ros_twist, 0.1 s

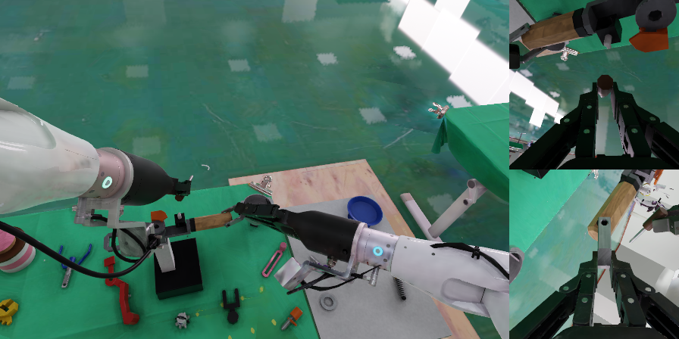R 565 -137 226, 63 69 -36, -3 49 87, 13. L 605 -19 265, 48 -32 -82, 35 92 -16, 14. Camera 220 -48 763, 63 -19 -75, -20 -98 7

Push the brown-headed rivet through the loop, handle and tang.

right_twist: {linear: {x: -0.003, y: 0.001, z: -0.004}, angular: {x: 0.00, y: 0.00, z: 0.00}}
right_gripper: {position: 0.009}
left_twist: {linear: {x: 0.000, y: 0.000, z: 0.000}, angular: {x: 0.00, y: 0.00, z: 0.00}}
left_gripper: {position: 0.000}
